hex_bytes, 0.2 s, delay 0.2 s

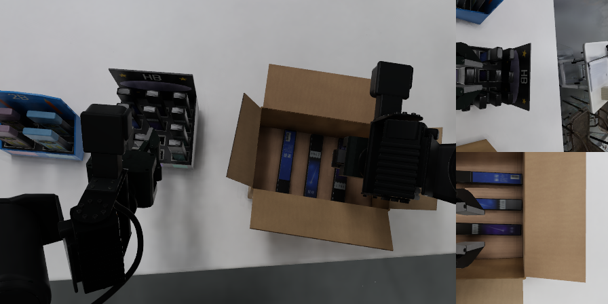R 205 700 153, 3 98 19, 99 0 -15, 35. L -124 624 170, 5 71 71, 100 0 -8, 23. Camera 803, 0 97 24, 100 0 0

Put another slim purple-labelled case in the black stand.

7F28048458017FD816AD982B80082A800800800E7B
